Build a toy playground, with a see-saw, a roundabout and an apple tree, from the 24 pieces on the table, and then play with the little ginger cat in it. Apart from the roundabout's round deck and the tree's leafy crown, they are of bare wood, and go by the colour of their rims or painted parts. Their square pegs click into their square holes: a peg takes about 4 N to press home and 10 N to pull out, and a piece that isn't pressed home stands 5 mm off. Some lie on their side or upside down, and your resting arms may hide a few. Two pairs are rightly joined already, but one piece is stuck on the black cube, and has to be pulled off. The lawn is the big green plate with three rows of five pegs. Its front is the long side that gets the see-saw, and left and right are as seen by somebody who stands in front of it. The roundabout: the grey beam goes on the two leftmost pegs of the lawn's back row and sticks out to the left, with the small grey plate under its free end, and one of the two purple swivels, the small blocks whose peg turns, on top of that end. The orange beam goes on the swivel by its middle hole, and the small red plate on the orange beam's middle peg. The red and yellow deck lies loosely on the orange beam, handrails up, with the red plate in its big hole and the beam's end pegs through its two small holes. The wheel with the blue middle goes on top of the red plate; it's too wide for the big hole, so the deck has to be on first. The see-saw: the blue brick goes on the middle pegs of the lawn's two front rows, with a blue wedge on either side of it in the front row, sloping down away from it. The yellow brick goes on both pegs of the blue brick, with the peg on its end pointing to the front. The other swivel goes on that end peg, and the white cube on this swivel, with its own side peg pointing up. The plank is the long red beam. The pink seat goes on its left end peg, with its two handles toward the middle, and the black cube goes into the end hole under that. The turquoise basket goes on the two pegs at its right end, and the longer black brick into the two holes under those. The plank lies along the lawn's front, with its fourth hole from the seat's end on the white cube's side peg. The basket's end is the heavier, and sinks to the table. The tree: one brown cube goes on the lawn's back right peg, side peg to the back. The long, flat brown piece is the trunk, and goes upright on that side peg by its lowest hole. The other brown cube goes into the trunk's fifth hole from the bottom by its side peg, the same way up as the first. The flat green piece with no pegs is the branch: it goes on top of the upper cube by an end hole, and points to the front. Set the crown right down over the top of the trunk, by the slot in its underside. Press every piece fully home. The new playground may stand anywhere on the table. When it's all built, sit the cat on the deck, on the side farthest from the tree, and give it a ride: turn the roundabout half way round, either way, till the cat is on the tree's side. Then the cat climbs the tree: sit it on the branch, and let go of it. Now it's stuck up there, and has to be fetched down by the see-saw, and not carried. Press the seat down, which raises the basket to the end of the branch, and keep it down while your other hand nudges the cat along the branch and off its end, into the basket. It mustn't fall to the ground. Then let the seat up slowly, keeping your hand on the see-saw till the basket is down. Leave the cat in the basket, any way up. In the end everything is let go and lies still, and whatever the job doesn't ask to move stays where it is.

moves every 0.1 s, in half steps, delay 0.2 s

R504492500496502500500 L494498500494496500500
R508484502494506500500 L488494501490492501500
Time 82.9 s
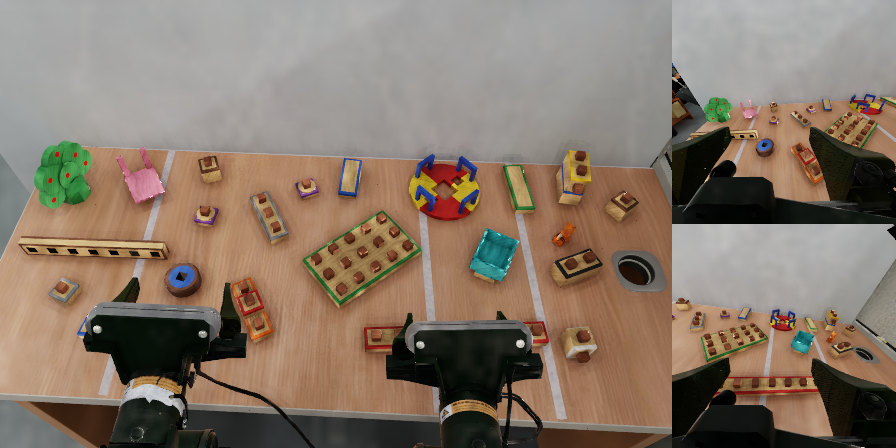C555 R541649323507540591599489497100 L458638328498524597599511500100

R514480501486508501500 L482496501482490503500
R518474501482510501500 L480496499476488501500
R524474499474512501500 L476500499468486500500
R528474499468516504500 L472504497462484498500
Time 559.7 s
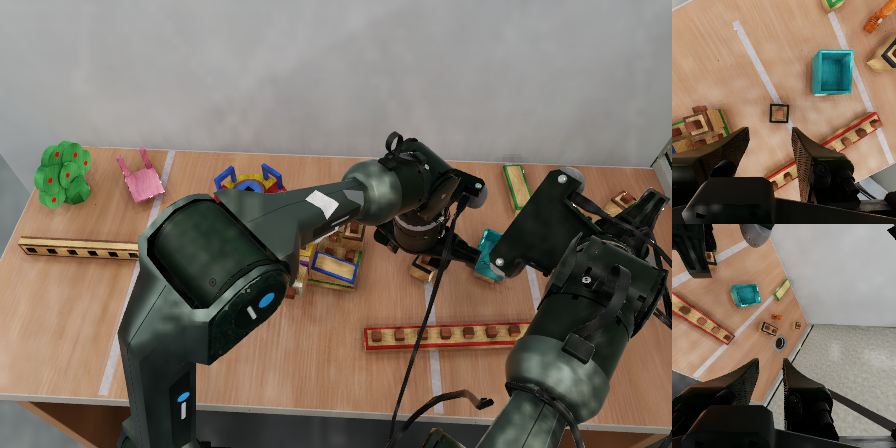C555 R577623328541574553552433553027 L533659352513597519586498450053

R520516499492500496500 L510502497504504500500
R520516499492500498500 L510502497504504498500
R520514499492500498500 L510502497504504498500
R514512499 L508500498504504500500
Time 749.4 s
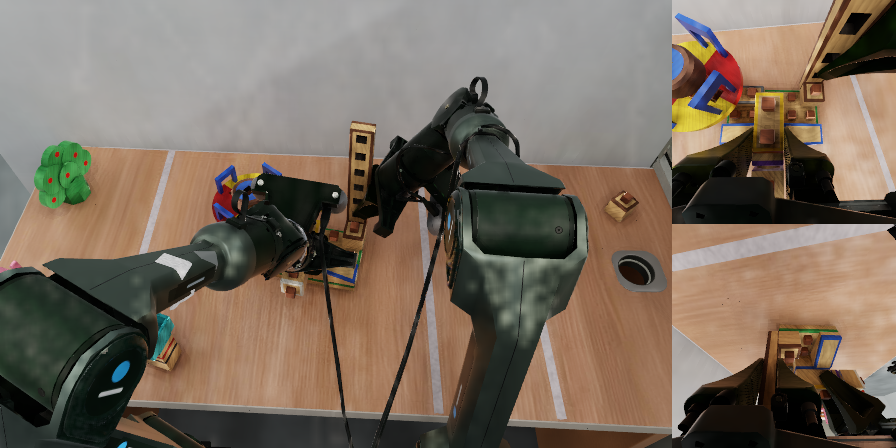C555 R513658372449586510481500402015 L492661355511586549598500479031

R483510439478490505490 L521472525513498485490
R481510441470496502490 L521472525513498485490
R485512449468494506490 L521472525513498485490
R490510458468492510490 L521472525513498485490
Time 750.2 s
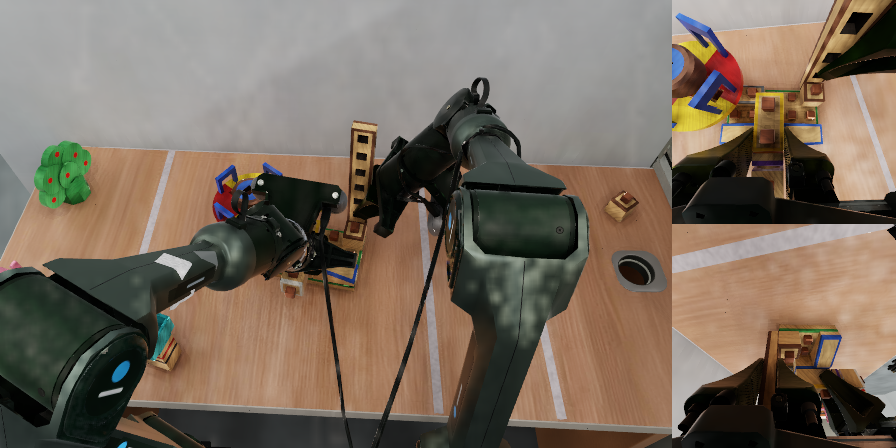C555 R513658372449585509481499402015 L492661355511586549598499479031

R487510437480484507490 L519476521511502489490
R483510435474490505490 L519476521511502489490
R488508455480494501490 L513484511506502494490
R492506470486498501490 L508492504502502498490
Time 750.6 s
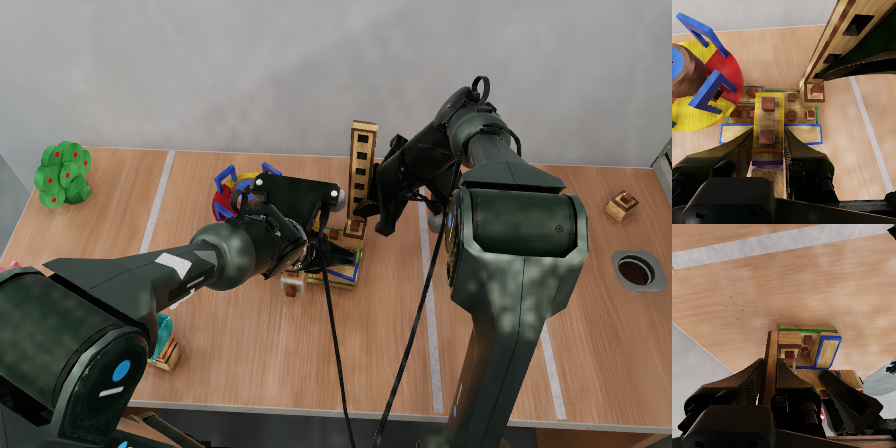C555 R513658373448585510482501402015 L492661355511586550598499480031

R495506480490498501490 L504496500500502500490
R497504486494498500490 L502498496500502502490
R500504494496500500490 L500500494498502504490
R502502500498502500490 L498504492
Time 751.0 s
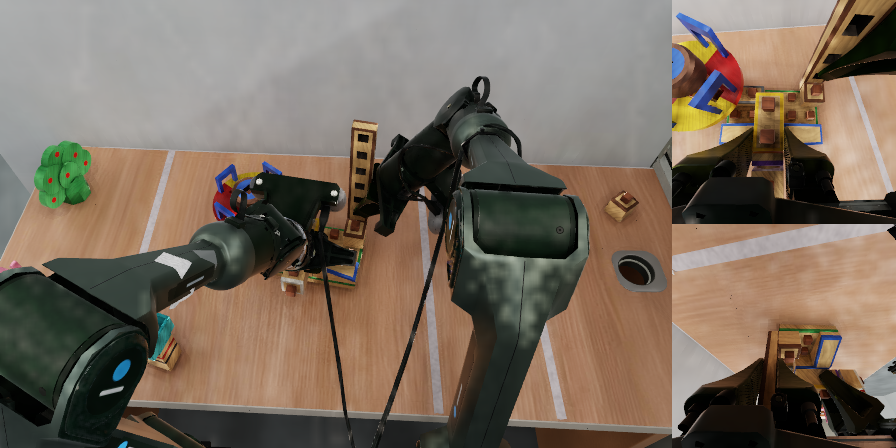C555 R513658373449585511480500402015 L492661356512586550598499480031

R504502504500502498490 L497506488496502504490
R505502510502504498490 L495508486494502506490
R507500512 L493508486494502506490
R507500518506504498490 L493510482492502508490
R509498522508506498490 L491512480492502508490
R509498520508506498490 L491512480492502508490
R507498518506504498490 L489512483492502508490
R507498518506504498490 L489512481492502508490
R507498518506504498490 L491512480492502508490
R507498518506504498490 L491512480492502508490
R505498518506504498490 L491512480492502508490
R505498516506504498490 L489512483492502508490
R507498516506504498490 L491510482492502508490
R507498514506504498490 L491510484494502506490
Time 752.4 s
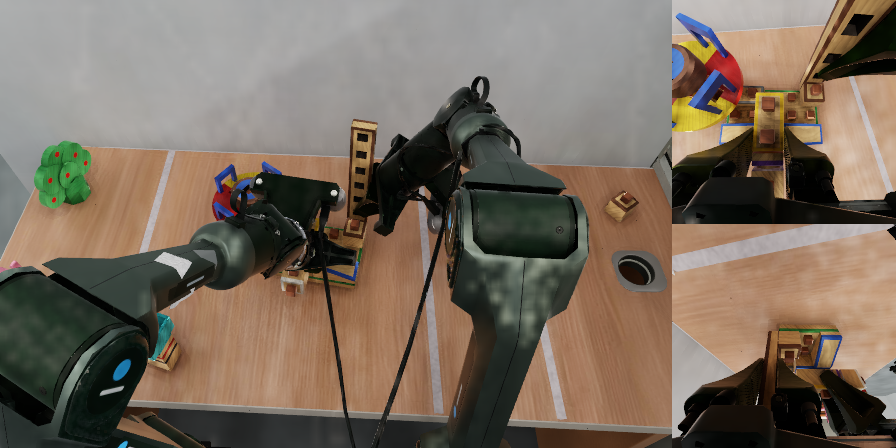C555 R513658373449585511480501402015 L492661356511586550598499480031

R507498514504504498490 L493508486494502506490
R507498514504504498490 L495508488496502504490
R507498514 L495508488496502504490
R507498514506502498490 L495508490
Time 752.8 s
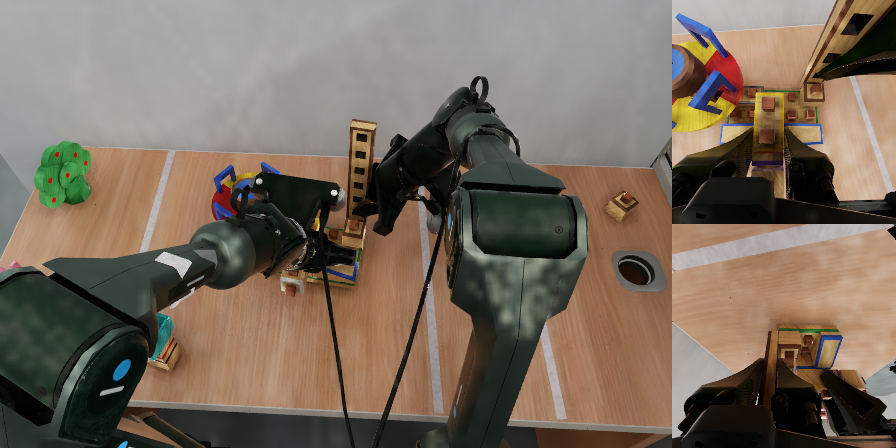C555 R513658373449585511480500402015 L492661355511586549598499480031

R507498512 L495508490
R507498512 L495508490
R507498512 L495508490
R507498512 L495508490
R507498512 L495508490
R507498512 L495508490
R505498512 L495508490
R505498512 L495508490
R507498512 L495508490
R507498512 L500502496500500502490
R505498512 L502498502502500498490
R505498512 L502498500502500498523
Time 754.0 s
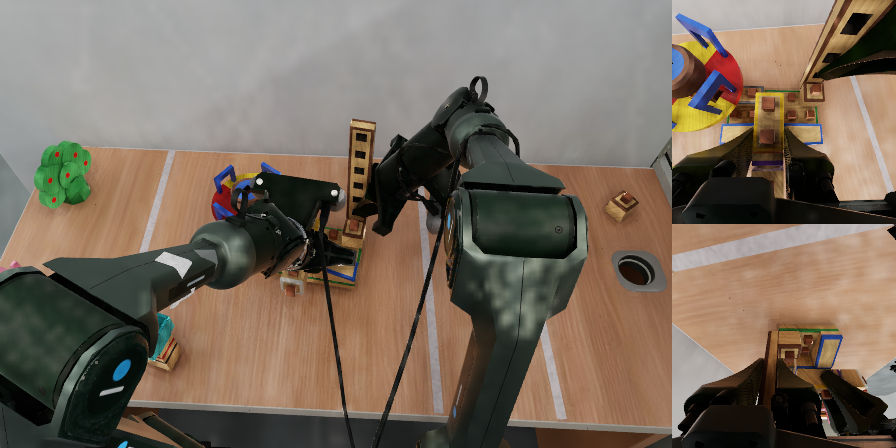C555 R513658373449585511479500402015 L492661355511586549598499480031

R507498512 L502500500502502500523
R507498510 L502498502502502500520
R499500490 L505494510
R493504478490496505490 L507490516506500494500
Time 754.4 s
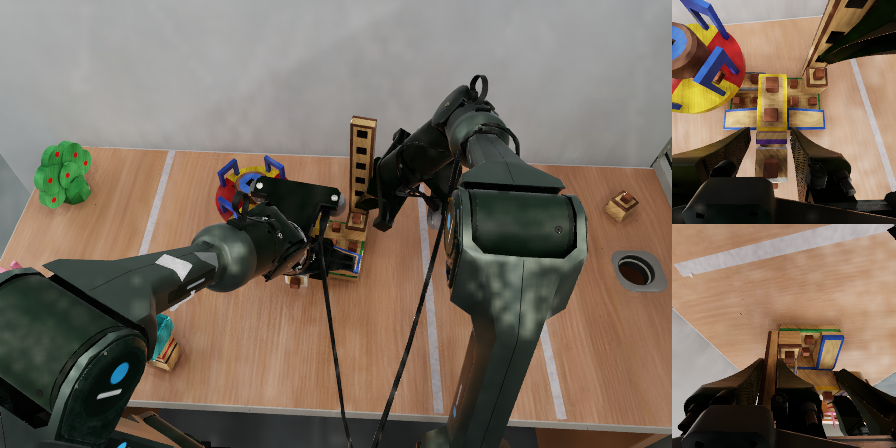C555 R515657378452586518477507403015 L491662353508588547598501480053

R491504476490496505490 L507490516506500494500
R493504478490496505490 L507490514506500494500
R493504480492496502490 L509492514506498494500
R493504484494498502490 L507494510504498496500
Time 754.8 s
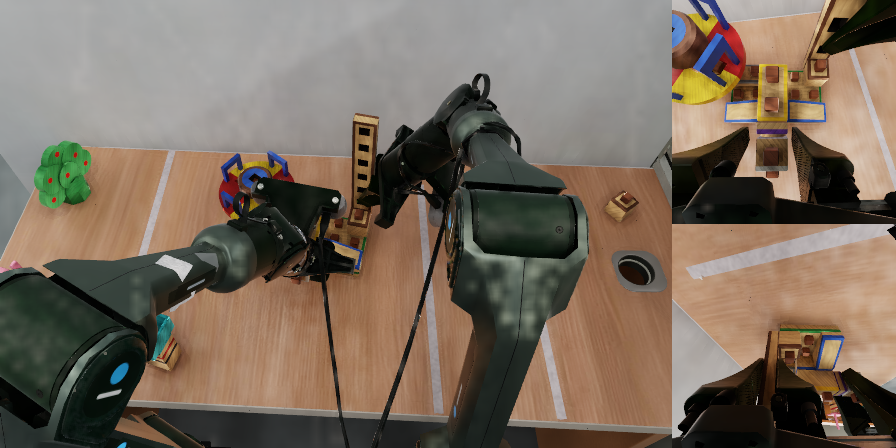C555 R515657377451586518477507403015 L491662353509588547598502478053

R491504488 L500476496
R491504488 L495462482
R487506475490494503490 L493452472
R482508463486492503490 L490454466
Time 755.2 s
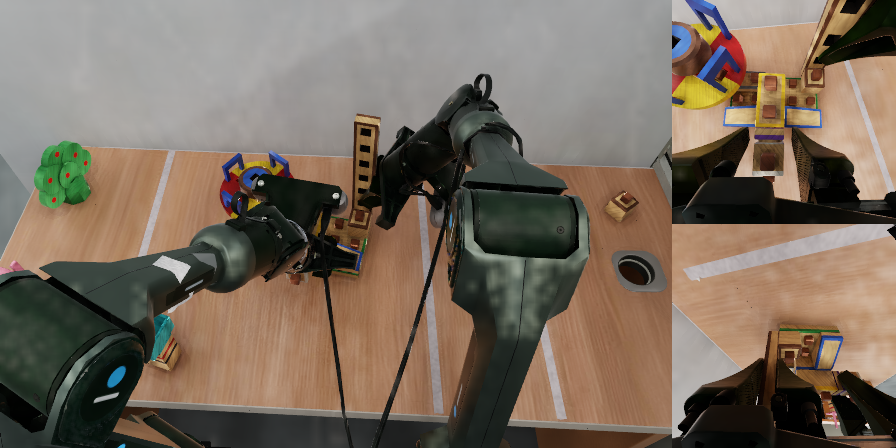C555 R515658377451586517477506403015 L492658354511586550598499479053

R484506467488492503523 L495472472
R487504473492492502523 L497490482494502504500
R489502479496492502518 L499500488496502502500
R495500490 L500502492
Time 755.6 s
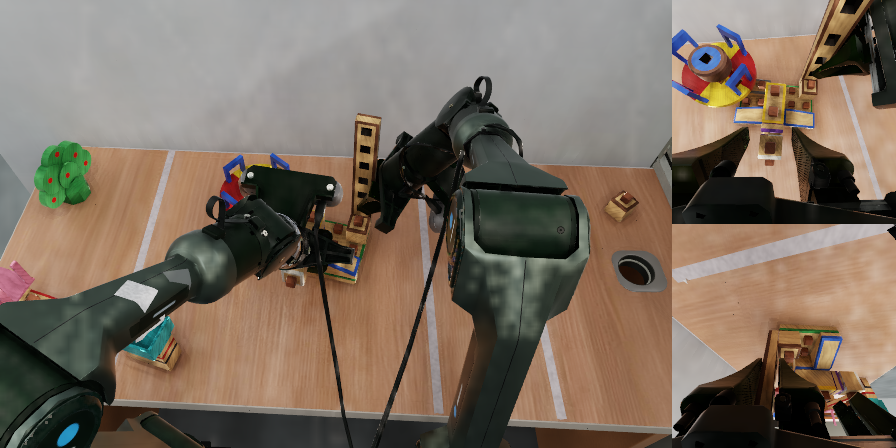C555 R514658373449585512478500402034 L490652351511586550598499480053

R498500494 L500504492
R498500496 L500504492
R498502496 L498504494
L498504494
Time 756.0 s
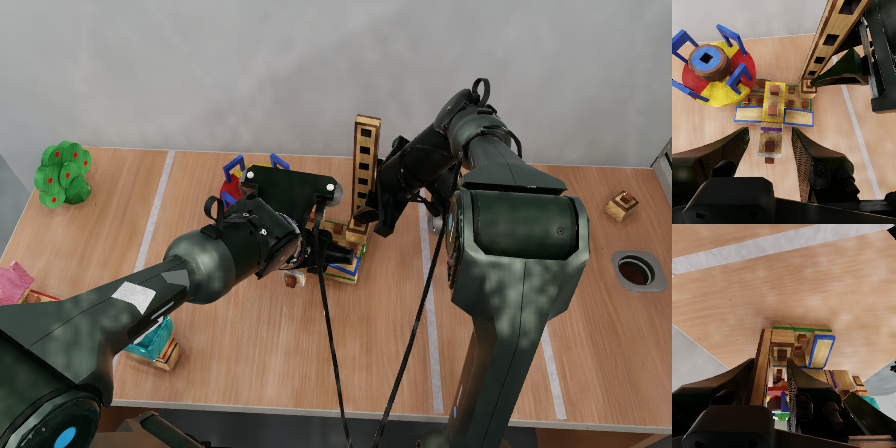C555 R513658373449585511479500402037 L491652351511586550598499480053

L500504496
R510482497 L500502496
R522464495498500498500
R526462503502502498500
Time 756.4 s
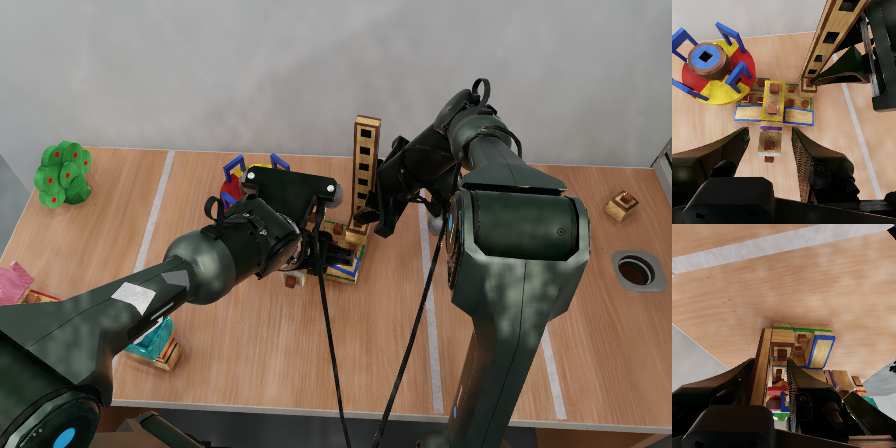C555 R513658372449585511480500402037 L491652350511586549598500479053

R529466515506504496500
R531478520510506493528
R535484524512506491528
R543486522511504489516
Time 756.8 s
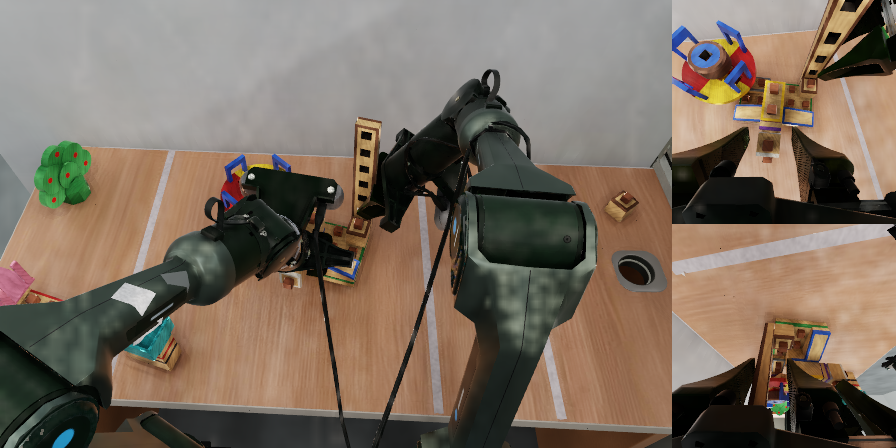C555 R515653372448585511481501402049 L490652350511586549598500479053

R551488521513502485500
R571492524519498479500
R585492526523494473500
R600494531524490467500
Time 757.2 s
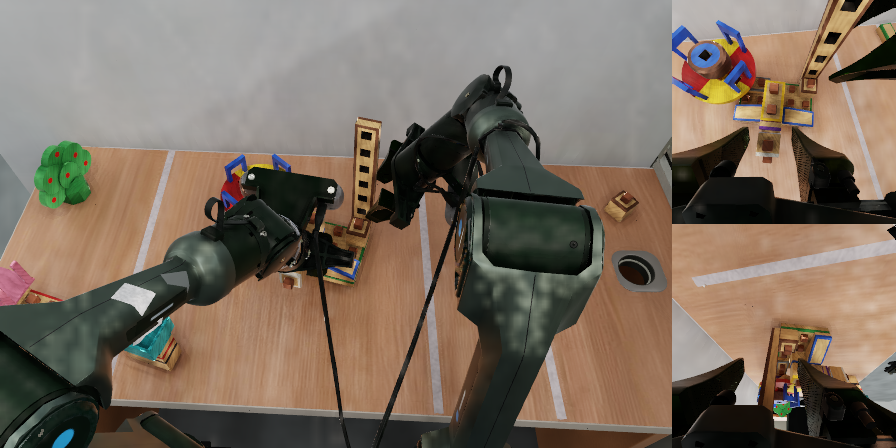C555 R520652373452587514481506402064 L491652350511586549598500479053

R606496533524488463500
R596496531520490467500
R596496529518488467500
R600496529516488465500
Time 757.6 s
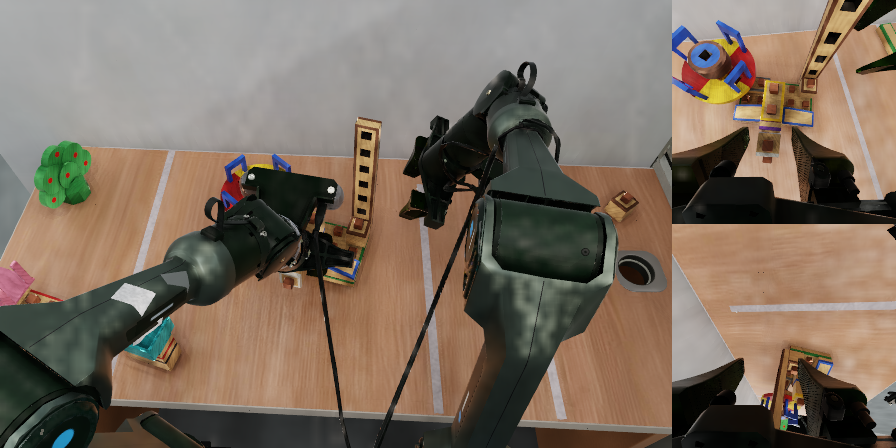C555 R534652375464591520490517402064 L491652350511586549598500479053

R594498527514488467500
R598500527514488465500
R602502527512486465500
R597502525512488467500
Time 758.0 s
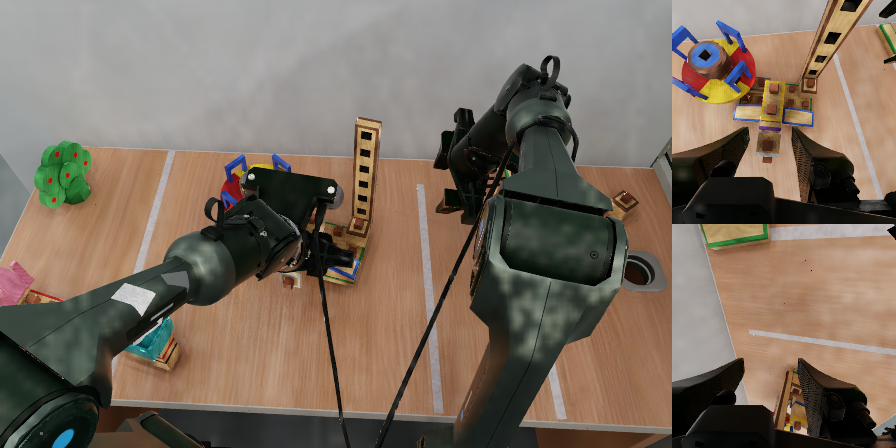C555 R546652377476594524501525403064 L491652350511586549598500479053

R601500523510488465500
R605500523510486463500
R599498523508486466500
R603498521508486464500
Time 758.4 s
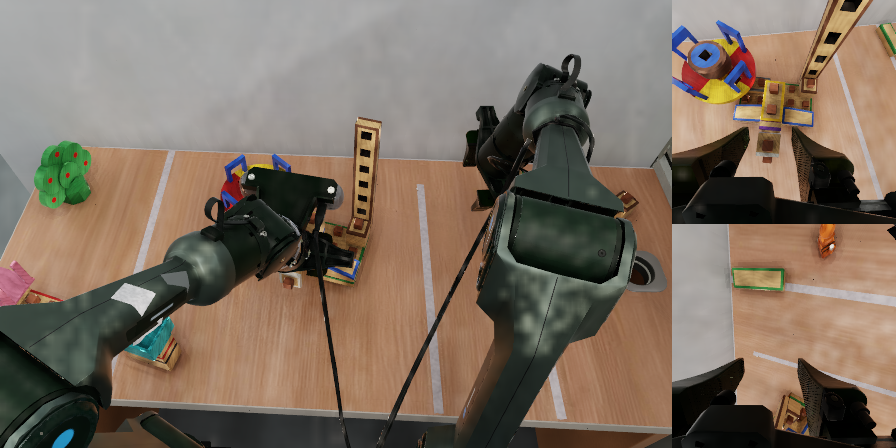C555 R559653379489596526513528405064 L491652350511586549598500479053

R607498518506486464500
R603496519506486466500
R605496517504486464500
R607496516504484462500
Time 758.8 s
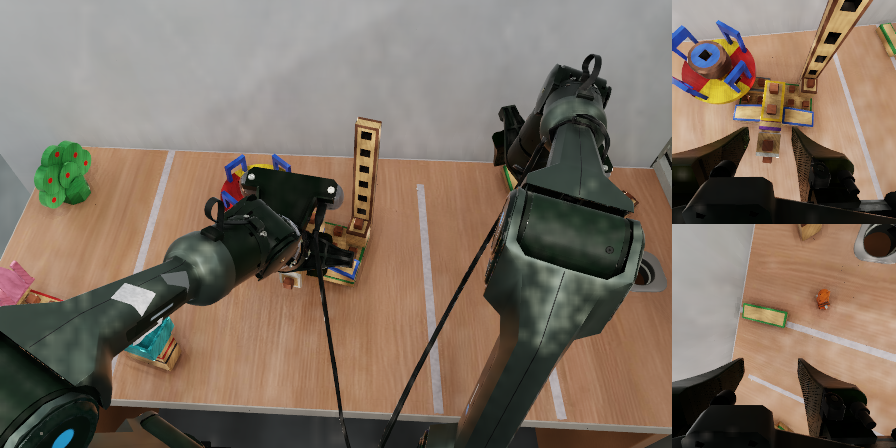C555 R572653380502596528526526407064 L491652350511586549598500479053

R601496517502486464500
R605496515502486464500
R609498512500484464500
R605498513500484464500
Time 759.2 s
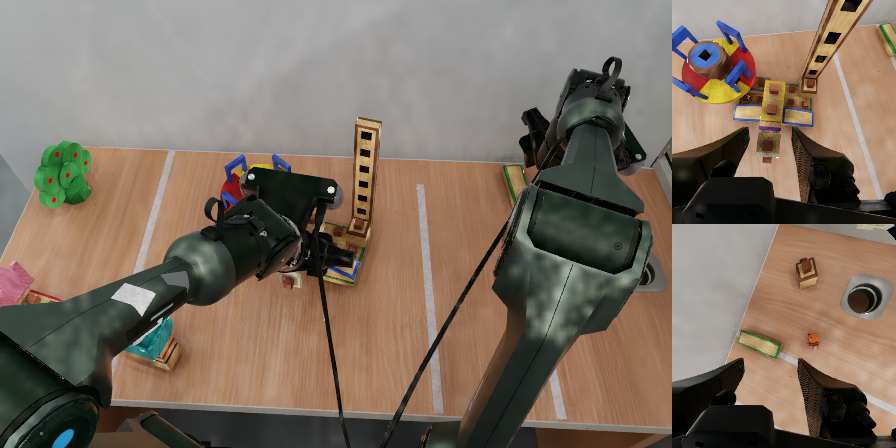C555 R585654381515595528537521410064 L491652350511586549598500479053

R605502513498484464500
R605506513498484464500
R597506511498486468500
R587510511499488472500
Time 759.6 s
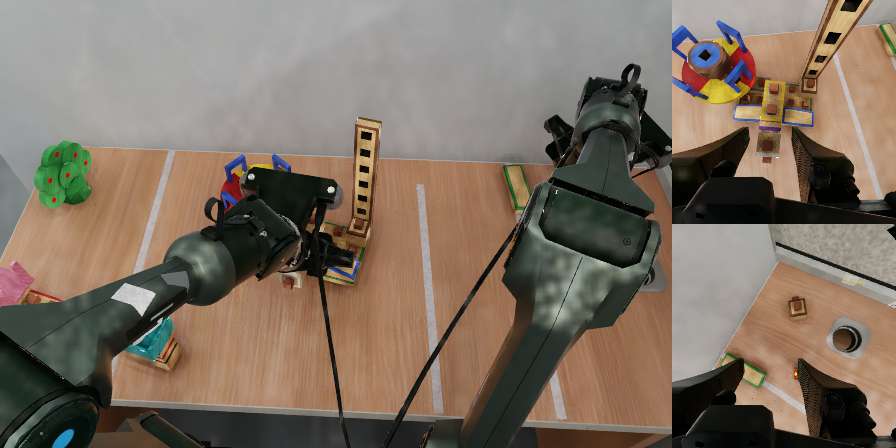C555 R599656381527592527548512413064 L491652350511586549598500479053

R575512512499488476500
R565512513501490478500
R555510513501492482500
R545508514503494486500
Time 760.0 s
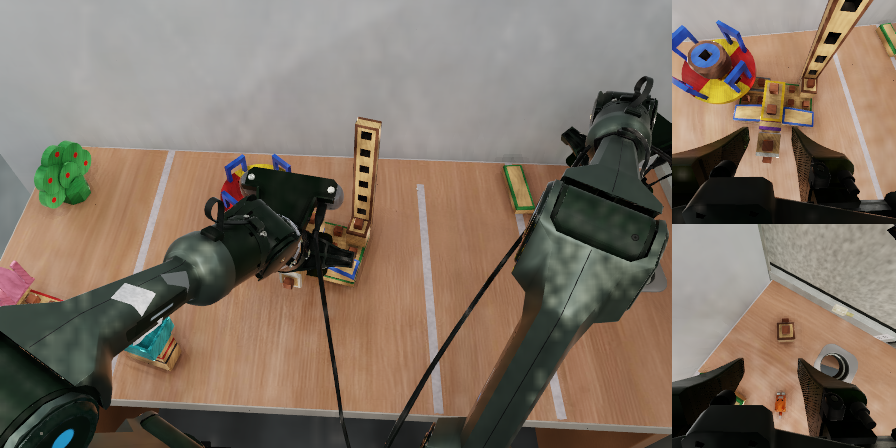C555 R609659381535590527555504416064 L491652350511586549598500479053

R537508512503496488500
R533508512503496490500
R531508510503496490500
R530510508502498492500
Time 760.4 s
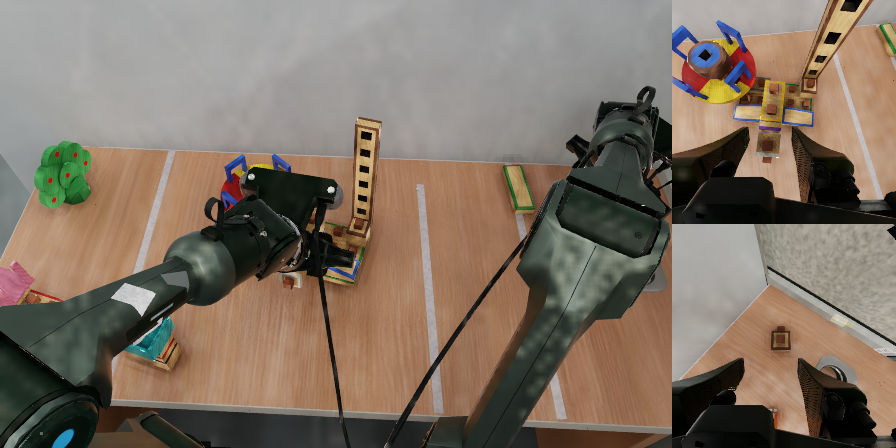C555 R612662382537589527557501418064 L491652350511586549598500479053

R528512509502498492500
R526508507502498494500
R524500509504498494500
R522496509504498494500
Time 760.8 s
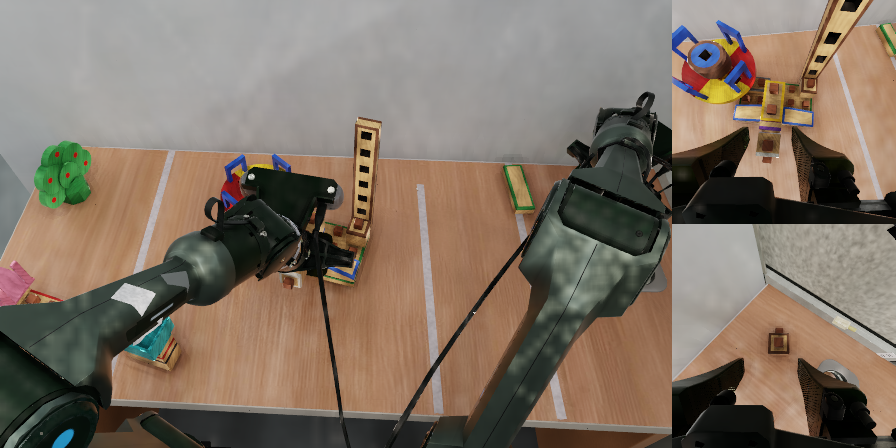C555 R614665382538589527557500418064 L491652350511586549598500479053

R520494509506498494500
R519494511506500494500
R518494509506500494500
R516494507504500496500
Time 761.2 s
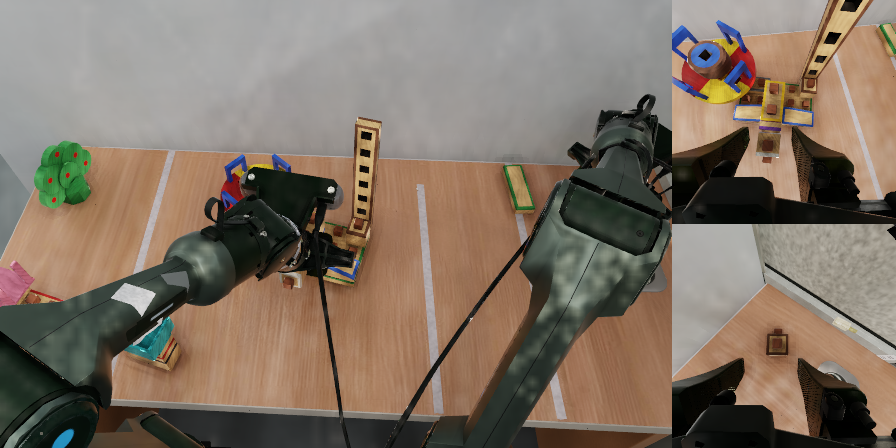C555 R614665382538588527558500419064 L491652350511586549598500479053

R512494505
R506496504
hold
hold
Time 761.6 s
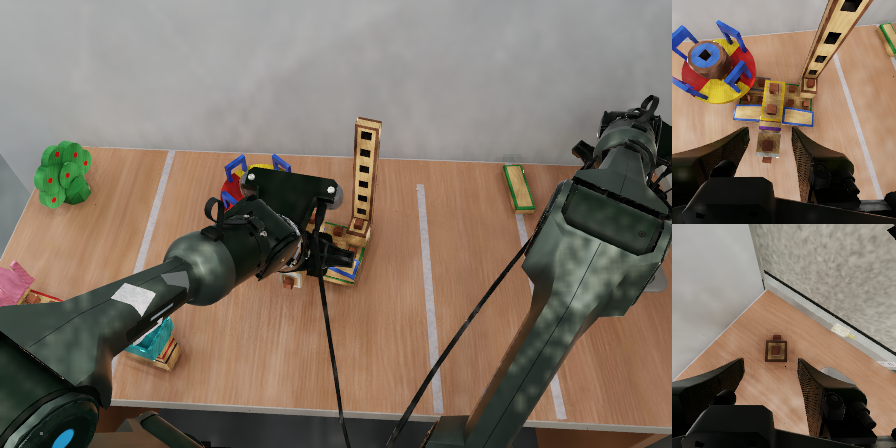C555 R616664383540587529558500419064 L491652350511586549598500479053

hold
hold
R495492490500502500489
R491484480498504500489
R491486480498504500493
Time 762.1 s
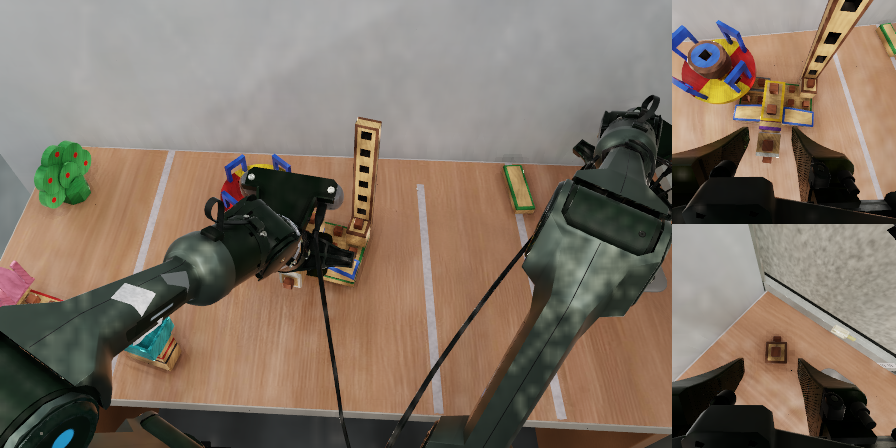C555 R616664383540587529558500419060 L491652350511586549598500479053

R493490484
R493496488
R491500490
R491500490
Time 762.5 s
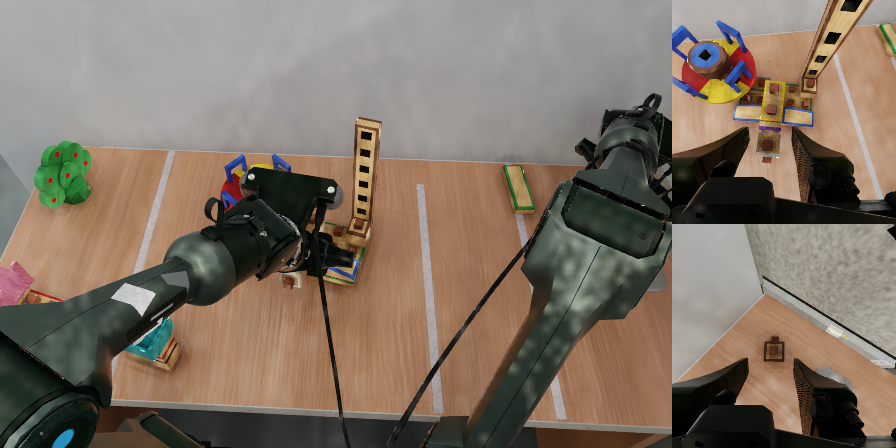C555 R616662382541586529557500418054 L491652350511586549598500479053

R491500490
R494500492
R496500496
hold
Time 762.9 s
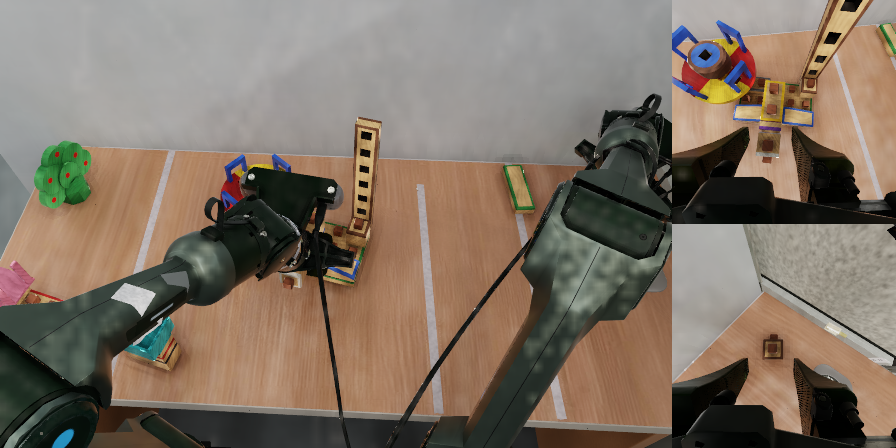C555 R616662381541587528557500418054 L491652350511586549598500479053

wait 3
R506512506
R511524511502498500500
R513528515
R513530519
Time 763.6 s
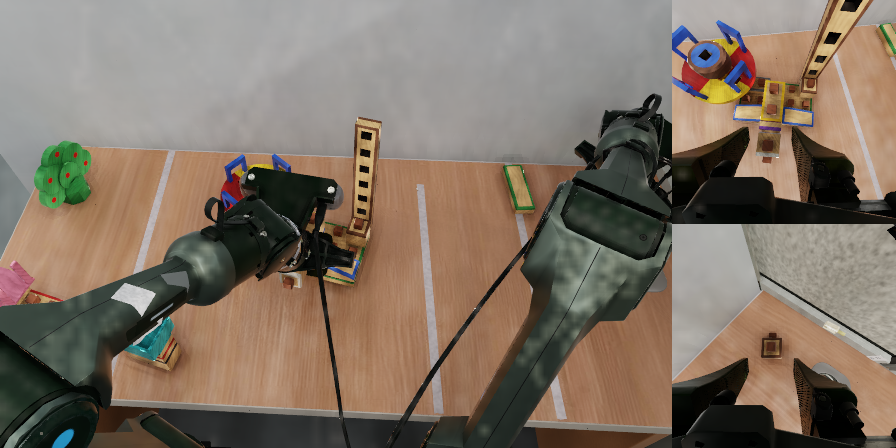C555 R616663380541587527557499418054 L491652350511586549598500479053

R517526517
R519518517
R519514515
R517510513
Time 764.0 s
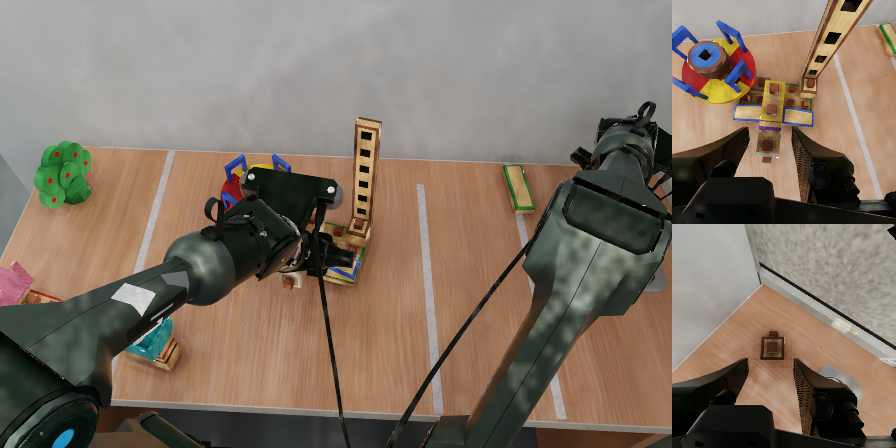C555 R617668382540588527557499418054 L491652350511586549598500479053

R517512513
R517512513
R517512513
R513508511
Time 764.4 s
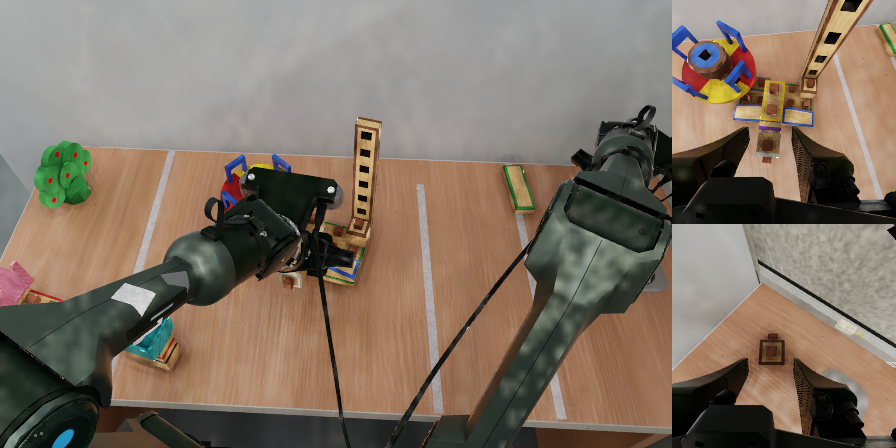C555 R618670382540588527557500418054 L491652350511586549598500479053

R513504511
R511500509504500498460
R511500509504500498460
R511500509504500498460
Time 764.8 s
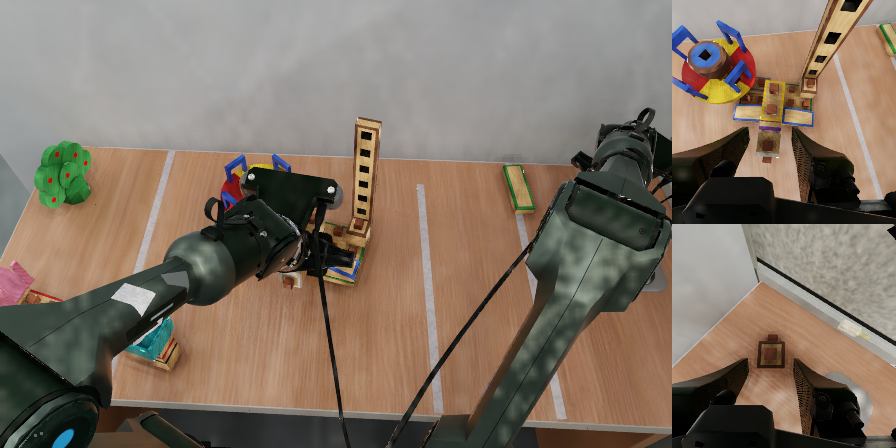C555 R618671383540588527557500418040 L491652350511586549598500479053

R511500509504498498470
R508500508502500498470
R504500504502500498470
hold
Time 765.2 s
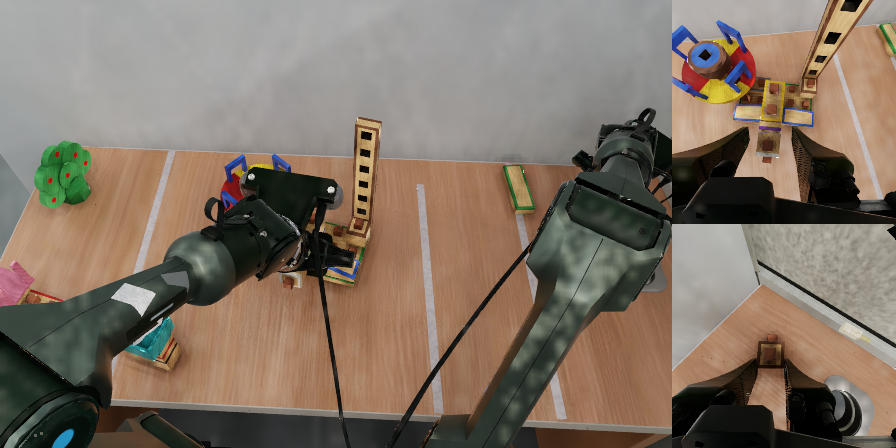C555 R619671384540587528557500418031 L491652350511586549598500479053

hold
hold
hold
hold
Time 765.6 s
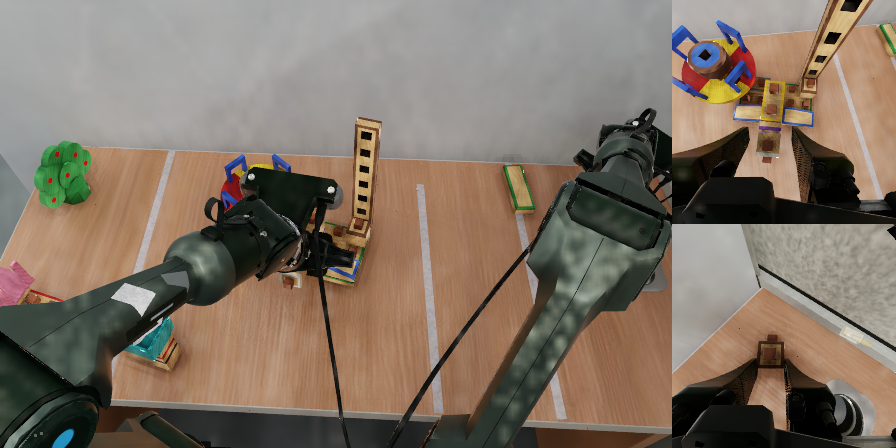C555 R620671384541587529557500418031 L491652350511586549598500479053

R498482496
R496464494
R491454484498502502490
R485448479
R474448465500504500490
R463454450500506500490
R454468432498508500490
